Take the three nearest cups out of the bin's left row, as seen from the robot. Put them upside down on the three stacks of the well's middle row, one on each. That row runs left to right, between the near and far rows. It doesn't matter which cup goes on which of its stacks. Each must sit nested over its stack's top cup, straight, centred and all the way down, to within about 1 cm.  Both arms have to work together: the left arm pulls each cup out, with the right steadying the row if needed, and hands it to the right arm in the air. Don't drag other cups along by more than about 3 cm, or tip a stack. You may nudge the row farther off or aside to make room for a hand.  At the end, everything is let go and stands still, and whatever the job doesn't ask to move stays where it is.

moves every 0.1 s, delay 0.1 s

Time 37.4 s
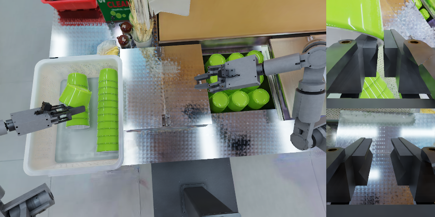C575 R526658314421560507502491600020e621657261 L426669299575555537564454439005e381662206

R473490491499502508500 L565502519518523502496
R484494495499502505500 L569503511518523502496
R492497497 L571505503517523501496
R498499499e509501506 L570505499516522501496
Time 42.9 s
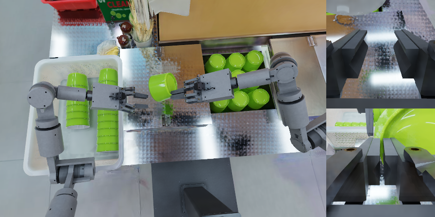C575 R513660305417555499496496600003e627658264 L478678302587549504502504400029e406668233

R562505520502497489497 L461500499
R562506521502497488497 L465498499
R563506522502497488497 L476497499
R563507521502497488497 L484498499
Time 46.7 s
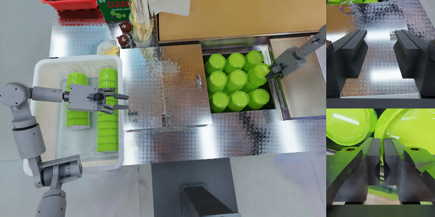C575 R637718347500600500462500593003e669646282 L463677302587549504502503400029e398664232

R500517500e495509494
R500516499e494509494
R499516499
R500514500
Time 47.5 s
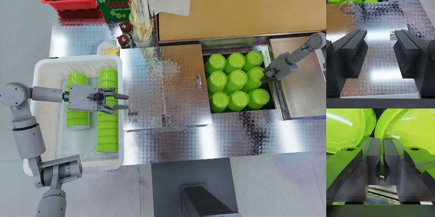C575 R636728347500600500462500593003e667649280 L463677302587549504502503400029e398664232

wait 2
R500500500500500500519
R500500500500500500519
R500500500500500500517
hold
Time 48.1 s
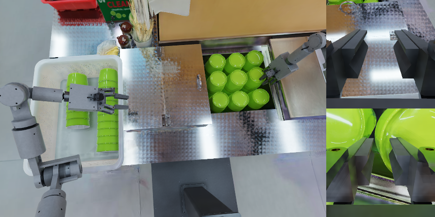C575 R636728347500600500462500593021e667649280 L463677302587549504502503400029e398664232

hold
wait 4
R500495500
R500490500
R500477500
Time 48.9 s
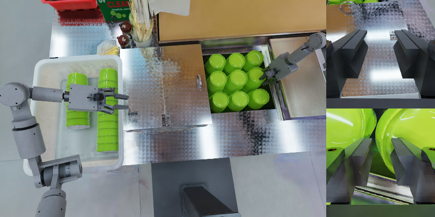C575 R636726347500600500462500592021e668648281 L463677302587549504502503400029e398664232

R499466500
R500455501
R501449500
R503447492
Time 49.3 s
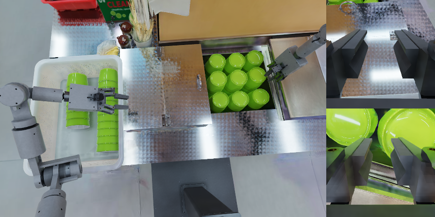C575 R636709347500600500462500592021e669645283 L463677302587549504502503400029e398664232

R505449483
R509464468
R512477457e517517485
R514490457e516520483
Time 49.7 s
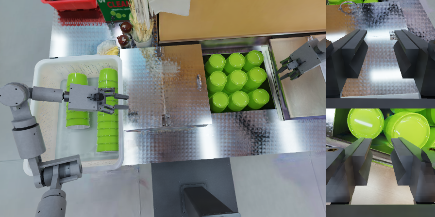C575 R639692334499600500462500592021e674644283 L463677302587549504502503400029e398664232

R511494463
R508497474
R505498484
R502500493
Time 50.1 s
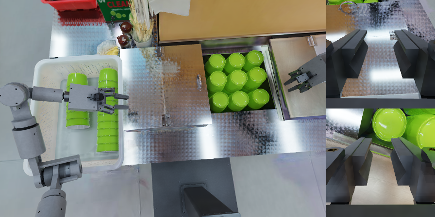C575 R642690323500600500462500592021e678649278 L463677302587549504502503400029e398664232

hold
hold
hold
hold
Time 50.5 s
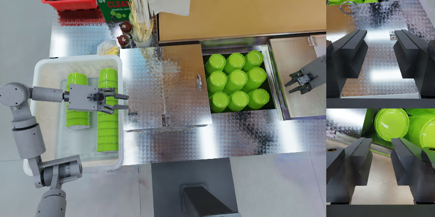C575 R643690323500600500462500592021e678649278 L463677302587549504502503400029e398664232

hold
hold
hold
hold
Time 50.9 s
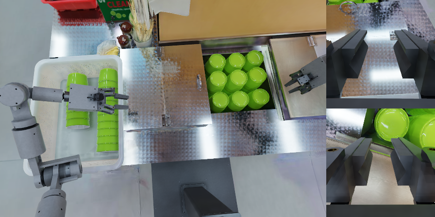C575 R643690323500600500462500592021e678649278 L463677302587549504502503400029e398664232

hold
hold
hold
hold
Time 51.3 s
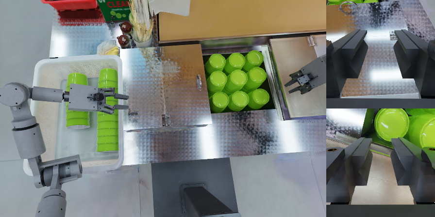C575 R643690323500600500462500592021e678649278 L463677302587549504502503400029e398664232

hold
hold
hold
hold
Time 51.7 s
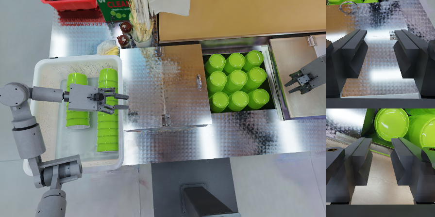C575 R643690323500600500462500592021e678649278 L463677302587549504502503400029e398664232

done
